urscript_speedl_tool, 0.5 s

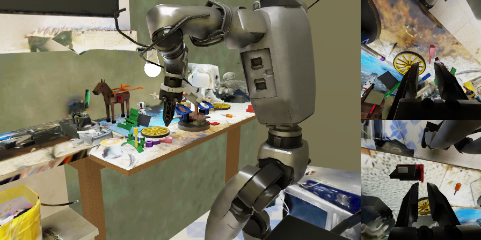R 276 237 1102, -3 100 -3, -52 -4 -85, 14. L -36 241 790, -14 99 4, -8 3 -100, 26. Camera 302, 0 29 96, 100 0 0

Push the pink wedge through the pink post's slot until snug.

speedl(in_tool([0.000, 0.000, 0.000, 0.00, 0.00, 0.00]), a=5) # right
rq_move(208) # right
speedl(in_tool([0.006, 0.011, 0.006, 0.00, -0.07, 0.05]), a=5) # left
rq_move(172) # left
